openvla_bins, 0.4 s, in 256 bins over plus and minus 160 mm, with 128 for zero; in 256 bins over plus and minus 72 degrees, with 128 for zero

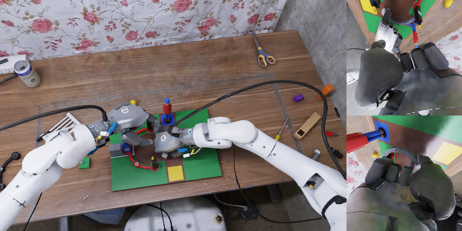R -22 135 1013, 10 23 97, 92 34 -18, 10, tips -63 -155 222, -61 -173 224, -24 -140 128, -9 -151 127, 10 -155 115. L -66 64 875, 36 51 78, 32 -85 41, 30, tips -68 153 208, -66 192 208, -31 151 116, -11 156 108, 6 158 101. Camera 1037, 0 -45 -89

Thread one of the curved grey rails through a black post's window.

128 128 128 128 128 128 0 128 128 128 128 128 128 128 128 128 128 128 128 128 128 128 128 128 128 128 128 128 86 128 128 128 128 128 128 128 128 128 128 128 128 128 128 128
